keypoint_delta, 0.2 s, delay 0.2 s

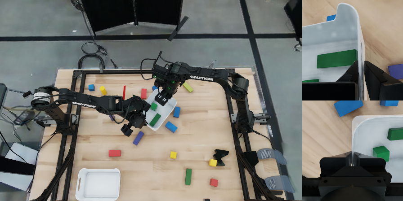R 69 967 467, -15 99 -4, -61 -13 -78, 2. L -47 973 322, 61 78 -13, -59 34 -74, 6. Camera 1072, -2 91 42, 100 2 0

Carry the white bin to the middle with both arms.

R487524501497499496503500503 L488524500503499505496503498
